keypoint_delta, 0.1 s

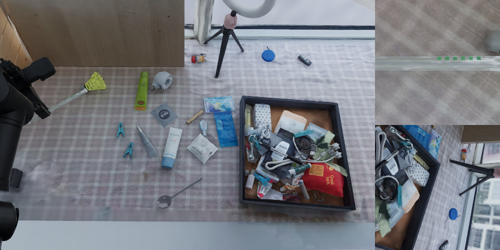R 456 583 119, -30 57 76, 93 0 37, 108. L -455 805 418, -8 99 13, 59 15 -79, 12. Camera 863, 1 91 42, 100 -2 0

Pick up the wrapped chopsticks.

L500483497493498509507502491
